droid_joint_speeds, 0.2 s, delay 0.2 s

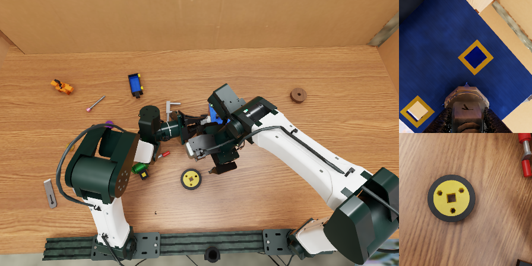R joints 35 99 77 -60 -30 -75, 238 12 156, -16 47 -87, 93 37 2, 89. L joints -14 120 42 59 56 -120, 374 19 90, 31 -93 -18, 72 10 69, 18. Camera 62 39 785, 37 -2 -93, -3 -100 1

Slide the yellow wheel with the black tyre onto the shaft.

[0.12, 0.09, -0.20, 0.30, 0.00, 0.00, 0.01, 0.00, 0.00, 0.00, 0.00, 0.00, 0.00, 0.92]
